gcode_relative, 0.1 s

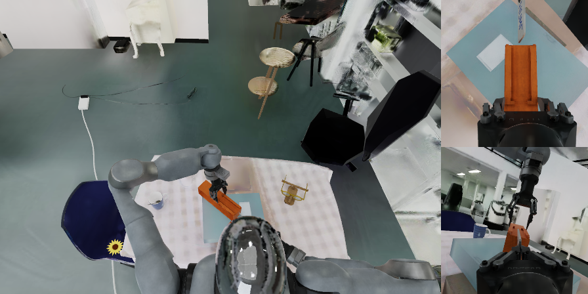R 290 -110 177, 63 78 0, 75 -61 25, 4. L 426 54 185, -16 -20 -97, -78 63 -1, 60. Camera -114 61 1258, 63 0 -78, 2 -100 1

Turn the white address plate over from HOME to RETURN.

T1 G91 G1 X0.3 Y0.6 Z0.1 A6.6 B8.0 C0.5 S0.0
T2 G91 G1 X0.0 Y0.0 Z0.0 A0.0 B0.0 C0.0 S19.1
